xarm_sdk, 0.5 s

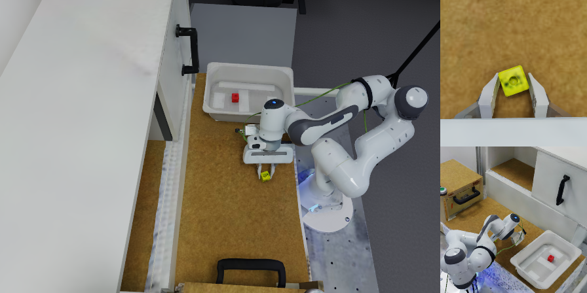R 251 -16 24, -2 48 -88, 100 5 0, 42. Camera 452 422 1139, 0 -45 -89, -100 -3 2
arm.set_servo_cartesian([251.3, -16.0, 24.3, 179.8, -28.9, 92.7])
arm.set_gripper_position(448)

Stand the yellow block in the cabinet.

arm.set_servo_cartesian([253.4, -15.4, 70.6, 179.8, -29.0, 92.2])
arm.set_gripper_position(0)
